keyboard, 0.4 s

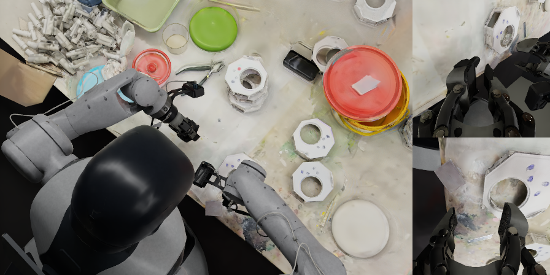R 74 1783 187, -11 99 1, 50 5 86, 65. L -34 1752 346, 58 72 -38, 56 -69 -46, 6. Camera 1858, 0 98 19, 100 0 0

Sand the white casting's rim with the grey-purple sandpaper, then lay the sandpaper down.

R> a26 f2 s23 i3 q20 j4 z6
